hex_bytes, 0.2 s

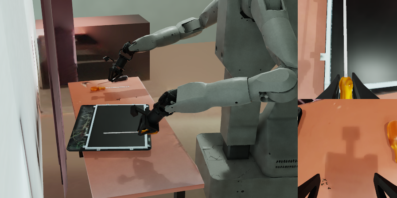R -222 780 2107, -51 77 -38, -26 29 92, 74. L -37 777 1450, -57 79 23, -3 -29 96, 17. Base. Camera 877, 0 39 92, 100 0 0

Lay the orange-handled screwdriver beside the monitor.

8649337FC74E7E67262C57BB6E67C38D37EE8C8FFF800800800
